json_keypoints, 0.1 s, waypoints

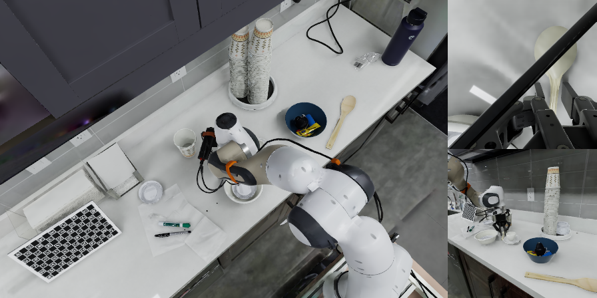R 637 7 13, 0 0 -100, 59 -80 0, 25. Camera 202 323 1241, 36 -25 -90, -63 -77 -5
{"arm": {"points": [637.0, 7.4, 132.7, 623.7, 25.0, 12.6, 650.6, -11.4, 12.8]}}

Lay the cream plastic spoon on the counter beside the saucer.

{"arm": {"points": [633.5, 7.3, 135.6, 620.1, 25.6, 15.6, 647.2, -10.4, 15.6]}}
